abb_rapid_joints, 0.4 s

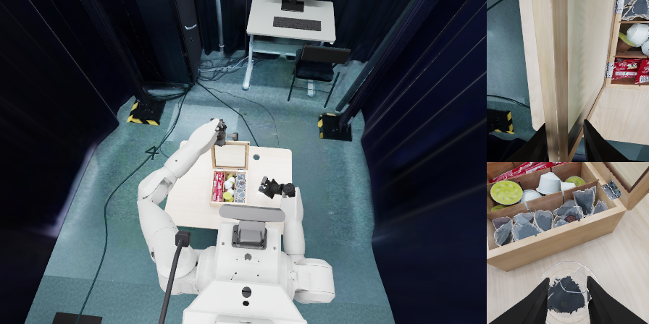R joints 5 -6 4 103 33 -22 75, 488 -76 122, 26 72 -64, 94 -35 -1, 34. L joints 55 37 -56 -82 -34 38 92, 686 182 281, 11 0 -99, -99 -4 -11, 32. Camera -16 20 1446, 45 2 -89, 7 -100 2
T_ROB_R: MoveAbsJ [5.0,-6.1,3.6,103.0,33.1,-21.6,75.4], vmax, fine, tool0;
T_ROB_R: g_MoveTo 34.0;
T_ROB_L: MoveAbsJ [55.4,36.7,-55.8,-82.2,-34.5,37.9,92.2], vmax, fine, tool0;
T_ROB_L: g_MoveTo 32.1;

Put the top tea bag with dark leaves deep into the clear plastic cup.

T_ROB_R: MoveAbsJ [5.0,-5.8,3.6,101.3,33.0,-20.1,74.4], vmax, fine, tool0;
T_ROB_R: g_MoveTo 30.5;
T_ROB_L: g_MoveTo 31.5;
